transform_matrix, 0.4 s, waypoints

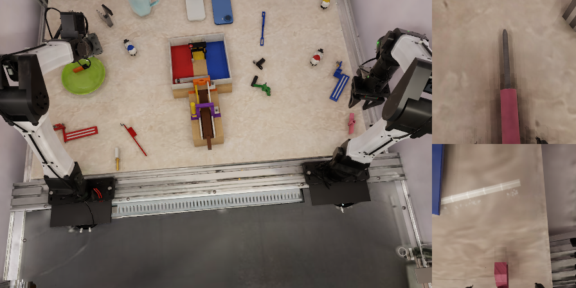R 198 -492 56, -26 7 -96, -23 -97 -1, 42. L 511 393 24, 60 16 -78, 25 -97 -1, 44. Camera -143 -11 912, 28 -2 -96, -8 -100 0
right matrix: 0.937 -0.234 -0.259 0.198 -0.223 -0.972 0.072 -0.492 -0.269 -0.010 -0.963 0.056; gripper: 0.042
left matrix: 0.756 0.252 0.604 0.511 0.191 -0.968 0.164 0.393 0.626 -0.009 -0.780 0.024; gripper: 0.044

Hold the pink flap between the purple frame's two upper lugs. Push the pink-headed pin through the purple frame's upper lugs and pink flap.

right matrix: 0.939 -0.218 -0.264 0.189 -0.208 -0.976 0.064 -0.487 -0.272 -0.005 -0.962 0.032; gripper: 0.043
left matrix: 0.736 0.226 0.638 0.527 0.174 -0.974 0.144 0.394 0.654 0.005 -0.757 0.020; gripper: 0.045
